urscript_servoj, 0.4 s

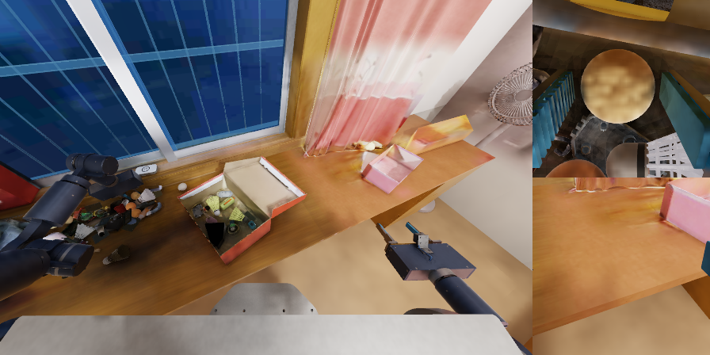R joints 46 -91 73 133 -36 -25 -156, 379 -427 192, 93 1 -38, 2 -100 3, 91. L joints -120 -67 104 -68 -21 82 -36, 611 628 28, 23 10 -97, 54 -84 4, 48. Torso joints 567. Base. Camera 152 -3 716, 64 -1 -77, 0 -100 1
servoj([0.8110, -1.5901, 1.2791, 2.3218, -0.6315, -0.4410, -2.7150]) # right
rq_move(2) # right
servoj([-2.1026, -1.1608, 1.8104, -1.1893, -0.3609, 1.4285, -0.6324]) # left
rq_move(122) # left
set_torso([0.567])
set_base([0.000, 0.000, 0.0000])

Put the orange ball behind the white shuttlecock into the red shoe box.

servoj([-2.1051, -1.1638, 1.8128, -1.1748, -0.3594, 1.4173, -0.6310]) # left
rq_move(158) # left
set_base([0.000, 0.000, -0.0004])
